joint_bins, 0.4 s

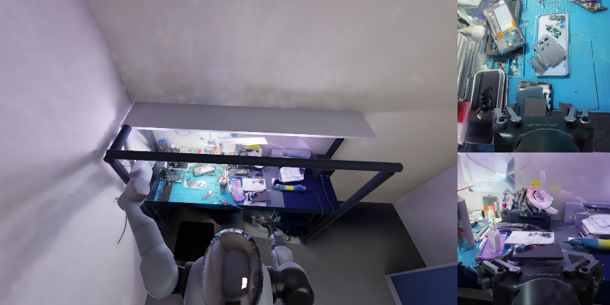R joints -106 73 31 127 12 -14 -1, 416 -219 109, 95 14 -29, 15 -99 0, 102. L joints -26 -51 121 -35 -64 -26 55, 652 418 55, 22 -36 -91, -97 -2 -23, 74. Camera -64 15 1239, 64 1 -77, 4 -100 2

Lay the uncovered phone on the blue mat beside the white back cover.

128 128 128 128 128 128 128 255 145 120 114 156 135 105 142 185
